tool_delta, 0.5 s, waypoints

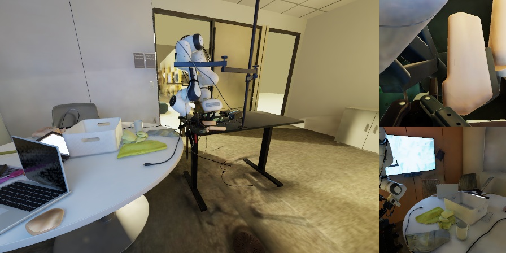R 114 302 1041, 65 59 48, 21 47 -86, 69. Camera 445, 0 30 96, 100 0 0

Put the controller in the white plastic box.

R499501498500500500499
